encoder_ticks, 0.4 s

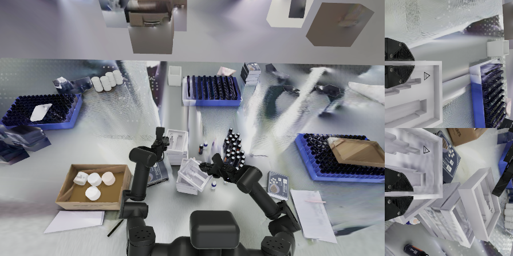R joints -39 -33 35 -116 -49 63 8, 522 15 236, 46 68 -57, 83 -56 -1, 8. L joints -43 22 -6 -97 46 77 23, 680 266 278, 82 -5 -58, -6 -100 0, 9. Camera -62 73 1296, 64 2 -77, 7 -100 3
1602,1668,2448,725,1494,2767,2138,8,1560,2297,1978,941,2575,2927,2312,9

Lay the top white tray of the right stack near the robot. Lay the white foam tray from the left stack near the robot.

1702,1613,2368,638,1449,2760,2071,4,1713,2371,2055,773,2629,2915,2279,4
